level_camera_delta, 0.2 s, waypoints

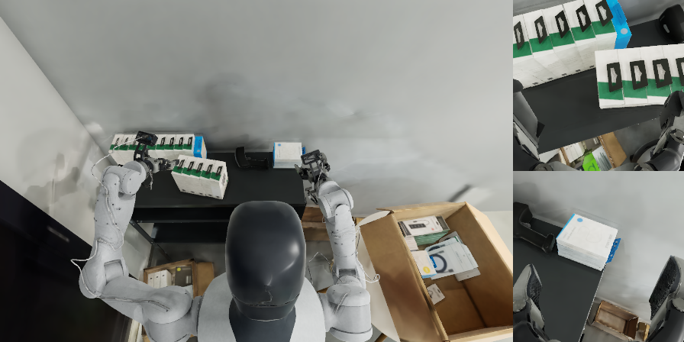R 191 894 645, -25 24 94, 94 -17 30, 110. L -393 861 645, 23 57 79, 96 0 -28, 120. Camera 1125, -2 83 55, 100 2 0

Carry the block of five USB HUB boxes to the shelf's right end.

R452528492507481477485 L463505518497497503500
